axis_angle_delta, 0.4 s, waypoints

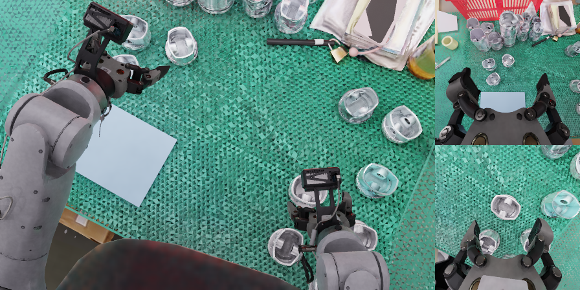R 335 -167 91, 50 23 -84, 41 -91 0, 108. L 460 249 279, 81 -11 -57, -15 -99 -2, 121. Camera 203 3 1075, 18 6 -98, 34 -94 0

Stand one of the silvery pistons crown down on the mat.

right position: 2.8 1.4 -6.1; rotation: -0.58 0.80 0.16 0.3; gripper: 10.8
